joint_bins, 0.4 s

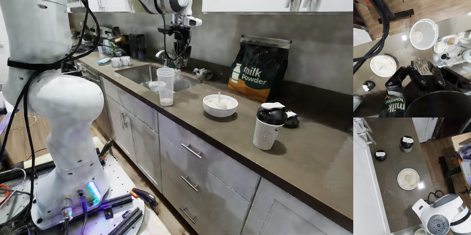R joints 30 9 -13 -104 2 115 31, 584 191 214, 2 1 -100, 24 97 2, 51. Camera -23 -494 432, 55 66 -51, 77 -64 0

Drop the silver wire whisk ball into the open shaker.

132 117 132 116 126 127 155 32
